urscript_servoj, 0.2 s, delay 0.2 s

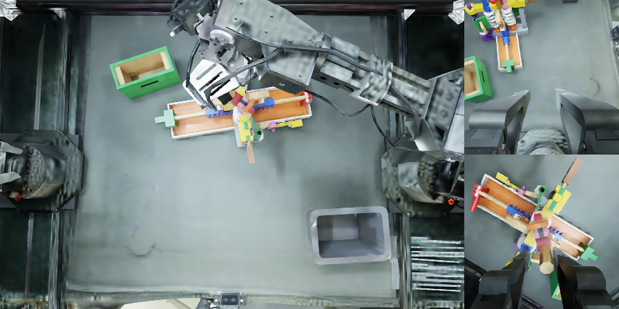R joints -20 28 -39 1 101 32, 149 -6 219, -1 -1 -100, -65 76 0, 28. L joints -1 -63 32 1 77 -1, 8 309 319, 0 -69 -73, -100 1 0, 26. Camera -5 -7 717, 7 1 -100, 1 -100 0
servoj([-0.3460, 0.4803, -0.6805, 0.0170, 1.7551, 0.5530]) # right
rq_move(141) # right
servoj([-0.0223, -1.1025, 0.5589, 0.0182, 1.3421, -0.0146]) # left
rq_move(151) # left

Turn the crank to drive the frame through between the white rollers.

servoj([-0.3399, 0.4891, -0.7053, 0.0231, 1.7524, -0.3425]) # right
rq_move(139) # right
